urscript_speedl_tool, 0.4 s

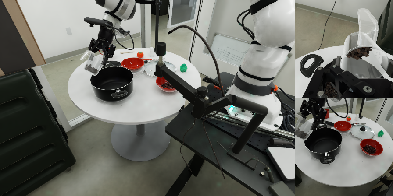R -251 368 704, -36 75 -56, -85 -2 52, 81. Camera 597, 0 65 76, 100 0 0

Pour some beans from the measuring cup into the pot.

speedl(in_tool([-0.001, 0.000, 0.001, 0.01, 0.00, 0.01]), a=5)
rq_move(137)
